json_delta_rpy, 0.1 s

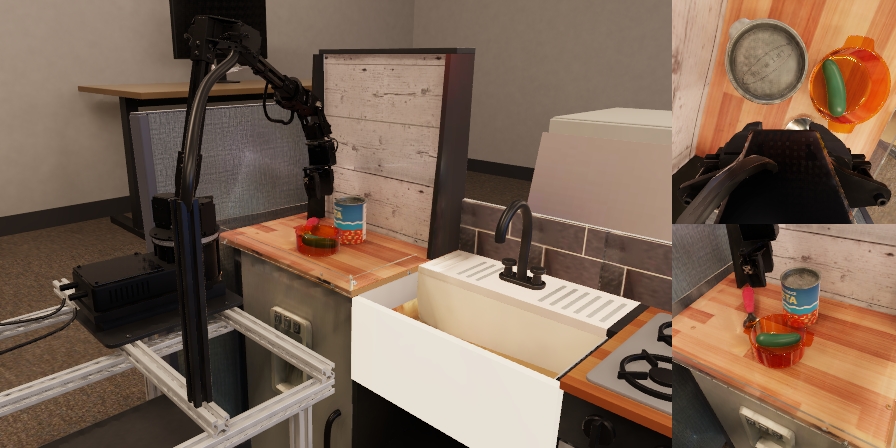R 329 94 95, 5 -12 -99, -93 -36 0, 41. Camera -329 -728 346, 62 73 -29, 76 -65 0

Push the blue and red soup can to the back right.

{"arm": {"position": {"x": 2.2, "y": 0.6, "z": 0.7}, "rotation": {"roll": -0.4, "pitch": -0.1, "yaw": -0.3}, "grip": 0.76}}
